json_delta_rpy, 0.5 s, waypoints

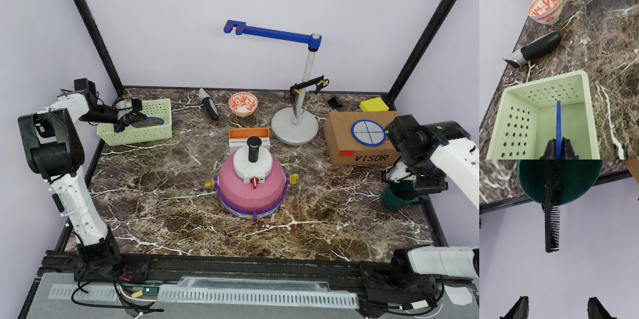R 209 -465 208, 15 -67 -73, 96 -7 26, 50. L 473 393 117, 40 -74 -54, -90 -20 -39, 4. Camera -198 36 863, 56 2 -83, 4 -100 0

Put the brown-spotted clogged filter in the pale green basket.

{"right": {"position": {"x": -0.2, "y": -0.2, "z": 0.1}, "rotation": {"roll": -0.1, "pitch": 0.0, "yaw": 0.0}, "grip": 0.54}, "left": {"position": {"x": 0.0, "y": 0.0, "z": 3.9}, "rotation": {"roll": 0.1, "pitch": -0.5, "yaw": 0.0}, "grip": 0.33}}
